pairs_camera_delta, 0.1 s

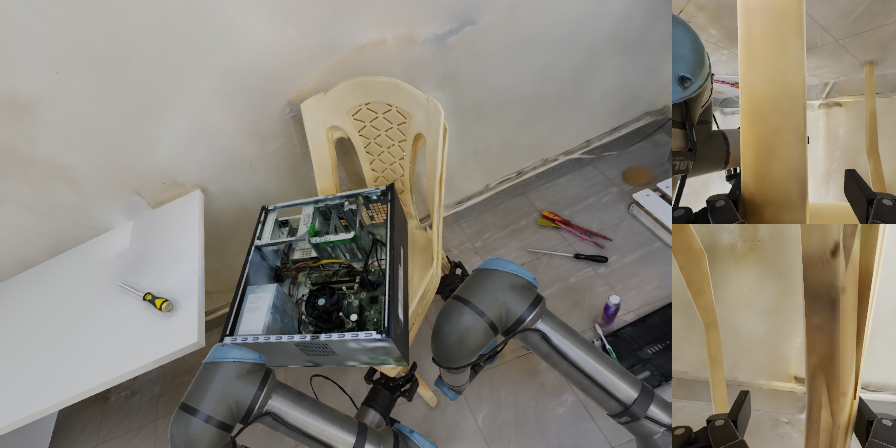R 333 133 1248, -21 -62 76, 85 -50 -18, 77. L 190 389 1073, 54 -58 61, -79 -10 61, 76. Camera 1349, -35 -61 -71

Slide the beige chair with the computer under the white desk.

R: position x=-11 y=+4 z=-1 rotation rx=-0.3 ry=-0.6 rz=-0.4 grip=-1 | L: position x=-4 y=+2 z=+2 rotation rx=-0.1 ry=-0.1 rz=-0.1 grip=+1
